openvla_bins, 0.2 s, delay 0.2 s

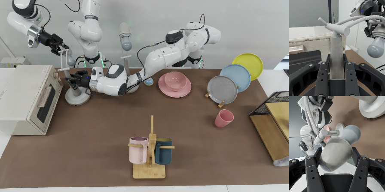R -475 -272 1008, 84 51 18, -44 45 78, 67. L -429 -106 932, -93 -21 30, 35 -76 55, 28. Camera 887, 3 -59 -81

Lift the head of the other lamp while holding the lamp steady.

132 119 99 166 120 135 78 128 128 128 128 128 128 0
